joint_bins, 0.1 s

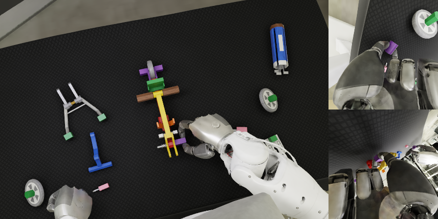R joints 8 -32 53 111 -127 20 -25, 366 -26 44, 1 49 -87, -100 8 3, 12, tips -39 -87 192, -38 -106 193, -20 -77 100, 0 -78 94, 18 -84 82. L joints 92 -84 -49 128 -143 20 -29, 268 326 28, 11 49 -86, 93 -35 -8, 20, tips -42 83 192, -42 113 194, -22 77 101, -3 78 96, 16 84 85. Camera 239 62 940, 25 -6 -97, -24 -97 0

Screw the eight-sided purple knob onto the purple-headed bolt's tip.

128 128 128 128 128 128 128 0 128 128 128 128 128 128 128 128 128 128 128 128 128 128 128 130 123 129 132 126 132 132 0 128 128 128 128 128 128 128 128 128 128 128 128 128 128 128
